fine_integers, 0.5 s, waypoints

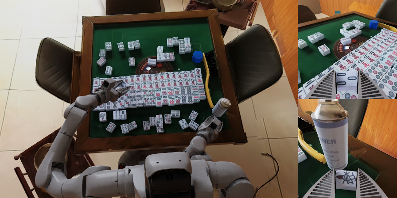R 312 -345 31, 55 -57 -61, -72 -69 -1, 49. L 544 158 99, 58 -54 -61, -68 -74 2, 50. Camera -36 54 1284, 38 -2 -93, -7 -100 -1
31238,-34450,3120,23460,-10056,11570,4908,54371,15838,9906,23803,-9155,11655,4995

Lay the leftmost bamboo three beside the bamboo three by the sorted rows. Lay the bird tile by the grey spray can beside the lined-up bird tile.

31252,-34455,3129,23458,-10056,11568,3650,45205,15092,8378,19518,-14581,9469,3684
